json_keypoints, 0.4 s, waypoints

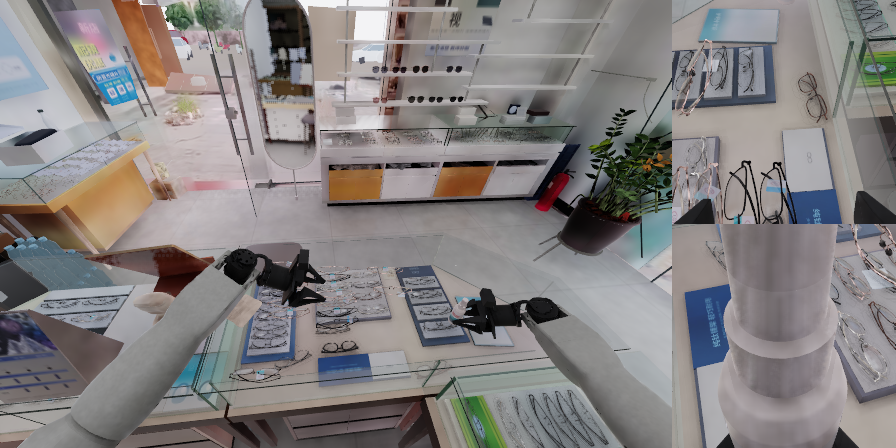R 525 -309 42, 18 89 -41, 98 -20 0, 29. L 523 95 183, 2 -88 -47, -100 -2 0, 55. Base. Camera 153 60 713, 77 -1 -64, 0 -100 1
{"right": {"points": [503.3, -416.0, 90.6, 501.3, -303.7, 41.8, 549.6, -313.6, 41.8]}, "left": {"points": [521.3, 200.7, 240.0, 485.7, 94.4, 183.1, 560.7, 95.6, 183.4]}, "base": [0.0, 0.0, 0.000]}

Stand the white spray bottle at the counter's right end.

{"right": {"points": [503.6, -417.9, 77.0, 504.1, -306.4, 27.6, 546.7, -314.9, 28.0]}, "left": {"points": [520.5, 199.5, 240.2, 485.1, 92.9, 183.2, 561.3, 94.9, 183.3]}}
